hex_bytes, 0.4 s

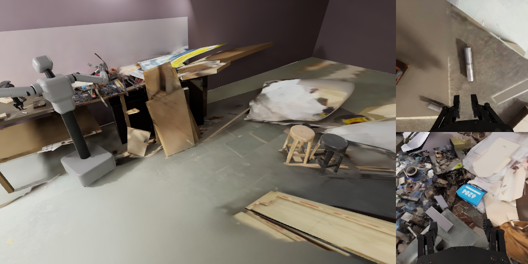R -1462 953 2660, -82 57 10, 14 1 99, 72. L -1933 1052 1949, 0 100 -1, -24 -1 -97, 19. Camera 1097, 0 57 82, 100 0 0

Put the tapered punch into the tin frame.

8008008008008008000007FA8988098017FE765B94
